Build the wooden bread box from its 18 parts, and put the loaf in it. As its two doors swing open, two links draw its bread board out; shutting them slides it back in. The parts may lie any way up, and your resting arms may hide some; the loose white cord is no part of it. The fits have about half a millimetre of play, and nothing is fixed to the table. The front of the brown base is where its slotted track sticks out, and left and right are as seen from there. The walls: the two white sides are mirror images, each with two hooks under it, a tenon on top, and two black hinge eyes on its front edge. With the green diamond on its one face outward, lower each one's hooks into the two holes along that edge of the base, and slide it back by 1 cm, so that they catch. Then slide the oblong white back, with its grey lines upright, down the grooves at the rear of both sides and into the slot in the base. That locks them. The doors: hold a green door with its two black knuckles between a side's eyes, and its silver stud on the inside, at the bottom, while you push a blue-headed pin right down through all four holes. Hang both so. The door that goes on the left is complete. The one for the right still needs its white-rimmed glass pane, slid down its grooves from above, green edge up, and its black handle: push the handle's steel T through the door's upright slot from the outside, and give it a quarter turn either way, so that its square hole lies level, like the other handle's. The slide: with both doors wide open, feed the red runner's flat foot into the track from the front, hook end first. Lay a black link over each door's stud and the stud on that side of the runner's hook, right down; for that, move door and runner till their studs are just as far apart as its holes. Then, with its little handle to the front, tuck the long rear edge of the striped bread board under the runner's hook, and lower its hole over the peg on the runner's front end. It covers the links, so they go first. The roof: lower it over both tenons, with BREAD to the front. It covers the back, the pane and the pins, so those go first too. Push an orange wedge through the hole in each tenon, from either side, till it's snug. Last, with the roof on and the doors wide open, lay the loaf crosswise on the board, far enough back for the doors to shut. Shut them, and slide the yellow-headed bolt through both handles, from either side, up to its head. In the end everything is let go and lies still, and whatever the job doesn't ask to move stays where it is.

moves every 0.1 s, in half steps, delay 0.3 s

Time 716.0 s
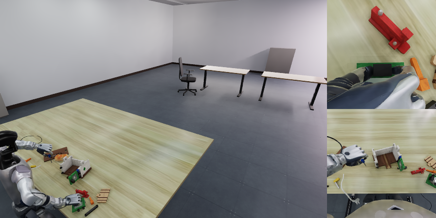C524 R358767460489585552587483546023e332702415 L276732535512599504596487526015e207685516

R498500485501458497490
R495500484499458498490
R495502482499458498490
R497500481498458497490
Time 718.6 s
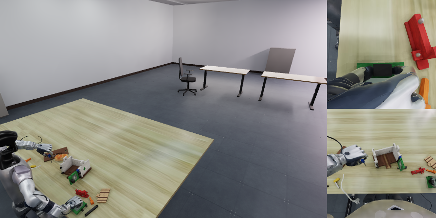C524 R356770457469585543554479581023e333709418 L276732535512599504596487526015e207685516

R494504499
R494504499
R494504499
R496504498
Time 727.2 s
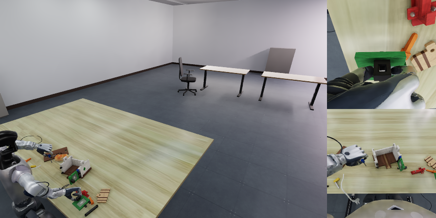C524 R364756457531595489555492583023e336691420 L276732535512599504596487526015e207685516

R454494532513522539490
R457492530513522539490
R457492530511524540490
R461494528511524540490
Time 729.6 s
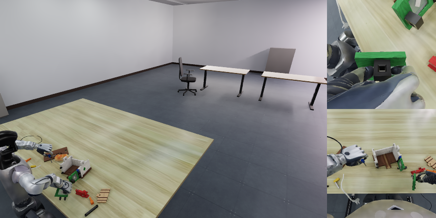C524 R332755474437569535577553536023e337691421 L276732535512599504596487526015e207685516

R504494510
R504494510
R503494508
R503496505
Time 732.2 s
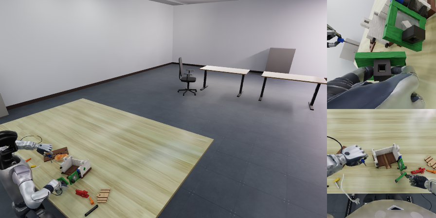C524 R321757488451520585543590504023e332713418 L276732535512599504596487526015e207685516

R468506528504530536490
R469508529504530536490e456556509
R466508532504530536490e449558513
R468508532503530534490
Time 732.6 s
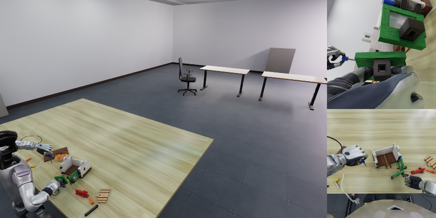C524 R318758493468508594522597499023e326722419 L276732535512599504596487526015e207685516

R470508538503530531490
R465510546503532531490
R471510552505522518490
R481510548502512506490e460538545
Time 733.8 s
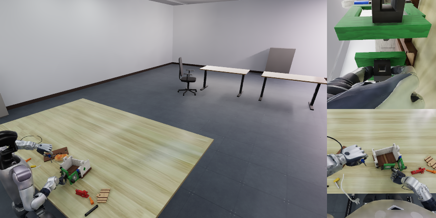C524 R312763511502501600499600499023e310740433 L276732535512599504596487526015e207685516

R488496515502498496490
R485492510
R483492506504496500490
R483492506503494501490
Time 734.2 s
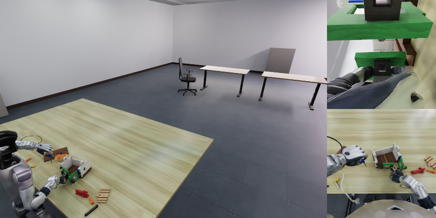C524 R312764513504502600499600498023e308741436 L276732535512599504596487526015e207685516

R483492506503494501490
R483492506504494502490
R484492505504494502490
R489492505
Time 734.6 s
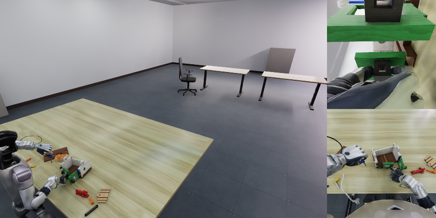C524 R312764514504502600500600498023e308741436 L276732535512599504596487526015e207685516

R495494503
R497494502
R498496501
hold
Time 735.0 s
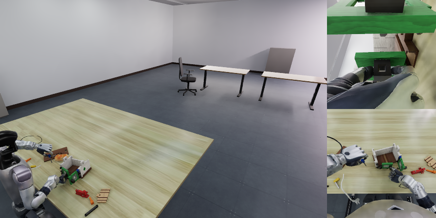C524 R311764514502501600500600499023e308741436 L276732535512599504596487526015e207685516

hold
hold
R501500502498502501490
R503498505495504503490
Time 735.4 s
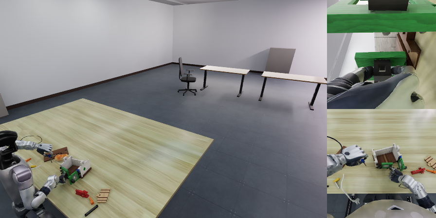C524 R310763514501500600500600500023e308741436 L276732535512599504596487526015e207685516

R505498504495504503490
R504500502
R504502500
R504502500
R503502498
R504502500
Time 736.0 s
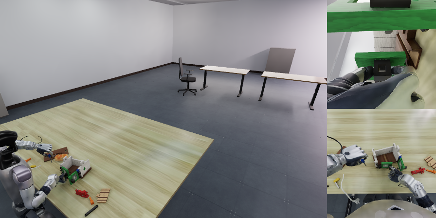C524 R310763515502502600498600498023e308741437 L276732535512599504596487526015e207685516

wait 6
R496500500
R494502502
R489502505
R485502507
R482502509
R482502509
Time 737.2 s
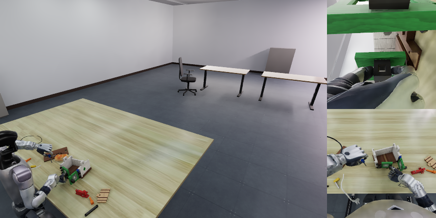C524 R310763515503502600497600498023e307741438 L276732535512599504596487526015e207685516

R487502506
R487502506e479504508
R487500506e478504510
R489500505
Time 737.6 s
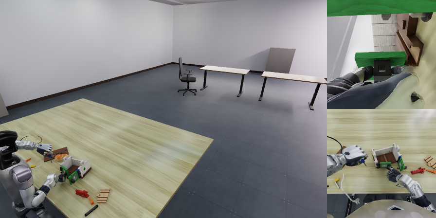C524 R308763516503502600497600498023e305742439 L276732535512599504596487526015e207685516

R497504499
hold
hold
hold
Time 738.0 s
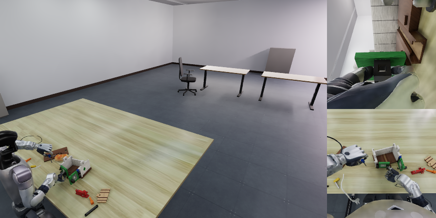C524 R306763518503502600497600498023e303742440 L276732535512599504596487526015e207685516

hold
R496500500500496500490
R494500502
R496500500
hold
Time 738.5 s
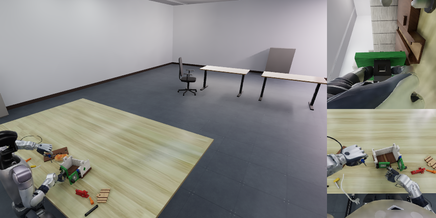C524 R306764517503502600498600498023e303742440 L276732535512599504596487526015e207685516

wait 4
L527464497501502502490
L552430493502504503490
L570456491
L565508487
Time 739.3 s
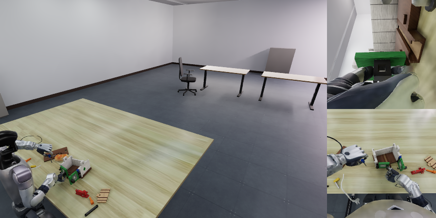C524 R306764517502502600498600498023e303742440 L276731535511599504596488526015e209686518

L555538493
L537538505504494500490
L523536509506494498490
L513532509506494498490
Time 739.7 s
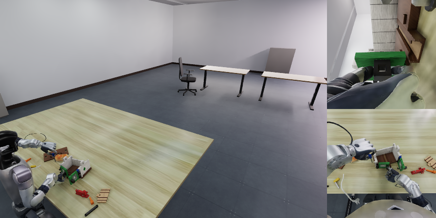C524 R306764517502502600498600498023e303742440 L289728531511599501597489523015e216692525

L515524505
L512518504503500498490
L511516502
L509514504
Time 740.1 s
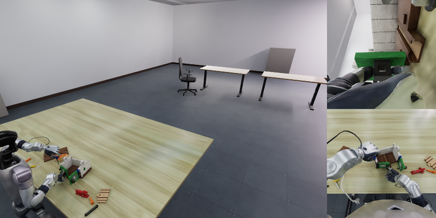C524 R306764517502502600498600498023e303742440 L292734532510599502596489526015e221697528

L510512501502500496490
L509510504
L510510501
L508504502
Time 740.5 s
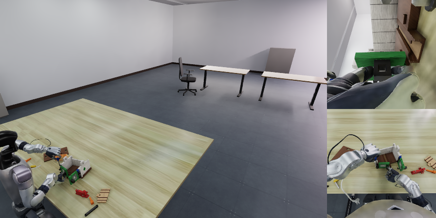C524 R306764517502502600498600498023e303742440 L293738532511599502596489526015e222700528

L506500501
L504496502
L503494501
L504494500
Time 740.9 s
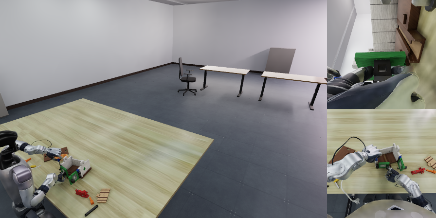C524 R306764517502502600498600498023e303742440 L294740532511599502596489527015e223701528

L504494500
L504494500
L502496499
L502496499
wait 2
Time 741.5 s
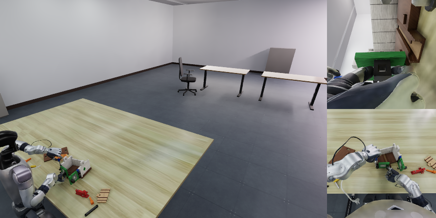C524 R306764517502502600498600498023e303742440 L294739532511599503596488527015e223701528

hold
hold
L499500498
L496502498498500504490
L497502499
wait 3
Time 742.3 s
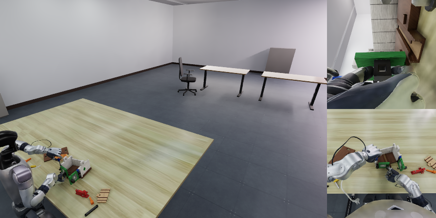C524 R306764517502502600498600498023e303742440 L294739532512599503596488526015e223701528

hold
hold
hold
hold
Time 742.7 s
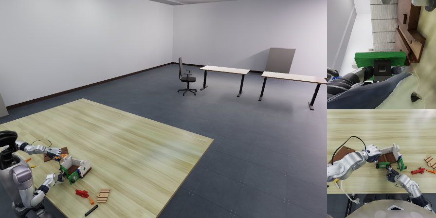C524 R306764517502502600498600498023e303742440 L294739532511599503596489526015e223701529

hold
L502504499
L501508497
L499512498
L498514501
L498514501
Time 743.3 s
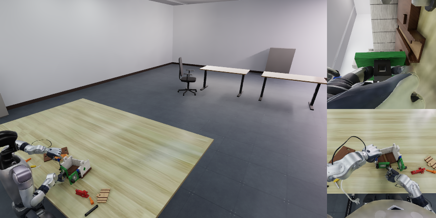C524 R306764517502502600498600498023e303742440 L294739531510599502596489526015e223701529

L500516500
L498516501
L498516501
L498510501
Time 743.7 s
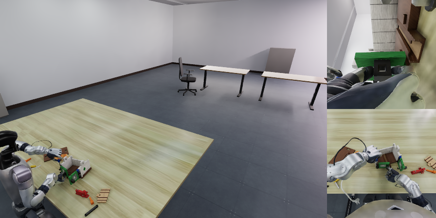C524 R306764517502502600498600498023e303742440 L294741531510599502596490526015e224702528

L500506500
hold
hold
hold
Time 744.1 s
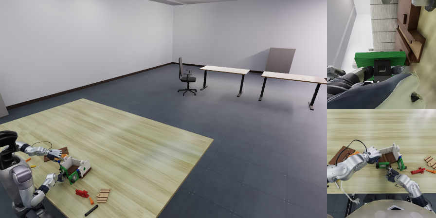C524 R306764517502502600498600498023e303742440 L294743531510599502596490526015e224703528

hold
hold
hold
hold
hold
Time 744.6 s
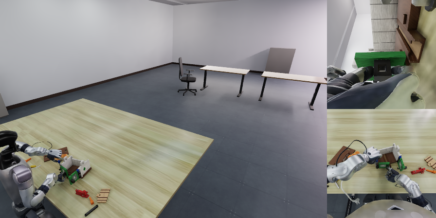C524 R306764517502502600498600498023e303742440 L294743531510599502596490526015e224703528

L501504502
L499508503
L500512504
L502514506
L502518506
L500520504
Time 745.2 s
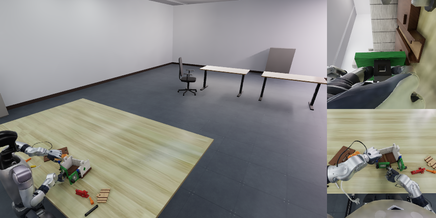C524 R306764517502503600498600498023e303742440 L294745531510599502596490526015e224704528

L500512504
L500512504
L500512504
L500512504
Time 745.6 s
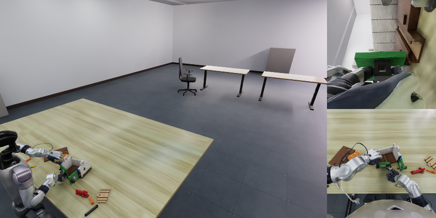C524 R306764517502502600498600498023e303742440 L294748531510600501596490526015e224705528

L500512504
L500514504
L500514504
L500506504
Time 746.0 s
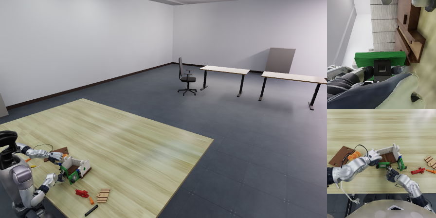C524 R306764518502502600498600498023e303742440 L294750531510599501596490526015e225707528

L500502504
L500498504
L500498504
L500498504
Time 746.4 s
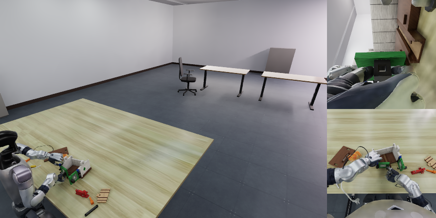C524 R306764517502502600498600498023e303742440 L294752531510599501596490526015e225708528

L500498504
L500498504
L500498504
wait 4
L501498502502500499516
L501498502502500499516
L501498502502498499513
L499504491
L499506491
L501504490
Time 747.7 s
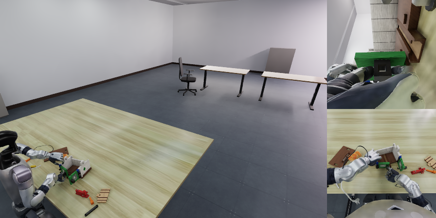C524 R306764518502502600498600498023e303742440 L294751533511599504595488527023e225707528

L499504491
L498504494
L498504497
hold
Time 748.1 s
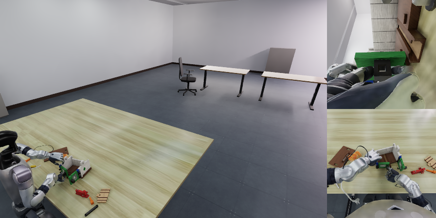C524 R306764518502502600498600498023e303742440 L294752533511599503595488527023e225708528

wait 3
L497482499
L497464499
L497448499
L496446498
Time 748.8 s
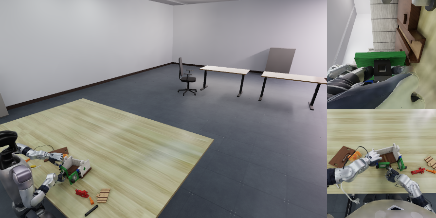C524 R306764518502502600498600498023e303742440 L294752532510599503596489527023e225707528

L498462497488492493474
L502478496479484490474
L506494498473478487493
L506500501470474486500
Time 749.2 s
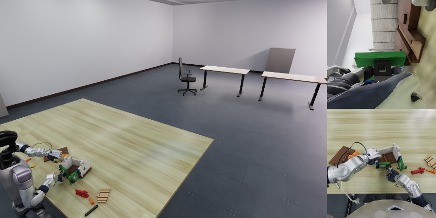C524 R306764517502502600498600498023e303742440 L293745532510599503596489527016e223704528

L507502500470474486500
L507502503470472486500
L506504506470472486500
L506504506470472486500
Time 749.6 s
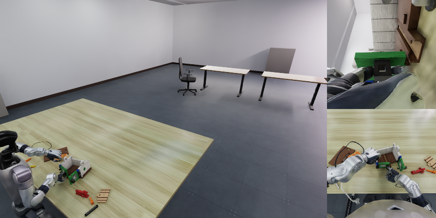C524 R306764517502502600498600498023e303742440 L294744531519597487590488542000e222706527

L506504506471472485500
L506504506471472485500
L506504506471472485500
L506502506470472486500
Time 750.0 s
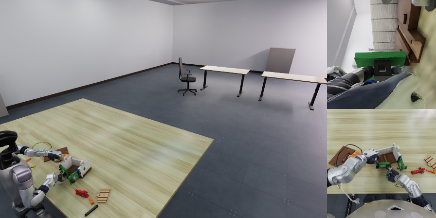C524 R306764517502502600498600498023e303742440 L295745531528593476583490555000e222709526

L503500505480482491500
L502498506491490496500
L500498504
L499500506
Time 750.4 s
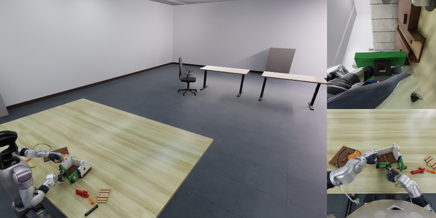C524 R306764517502502600498600498023e303742440 L296746531540584465572495570000e222713524

L499498503
L499506503
L501514502
L500520500
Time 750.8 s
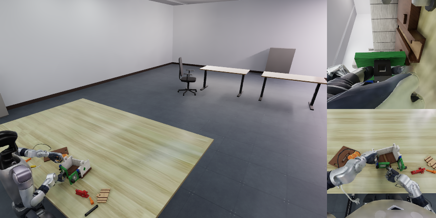C524 R306764517502502600498600498023e303742440 L296746531541584465571495570000e222714524

L499522498
L498522501
L500522500
L500522500
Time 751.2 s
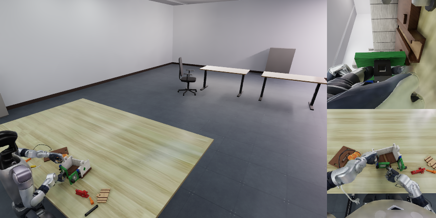C524 R306764517502502600498600498023e303742440 L296749531541584464570496571000e222715523

L500520500
L500516500
L500516500
L499516498
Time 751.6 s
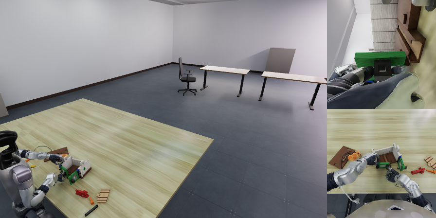C524 R306764517502502600498600498023e303742440 L296752531541584464570496571000e222716523

L497518499
L494518499
L495516496
L494514494
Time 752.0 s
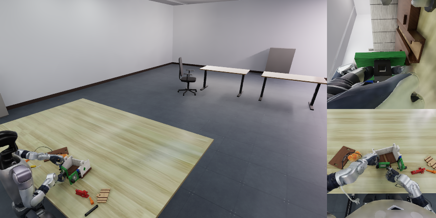C524 R306764517502502600498600498023e303742440 L296753531543583465571493570000e222717522

L494514494
L492514495
L493516497
L493516497
L492516495
L494514494
L494514494
L492514495
L492514495
L492516495
L494496499499498503500
L498476501500500500500
L491460508
L489446512
L477436524508494495540
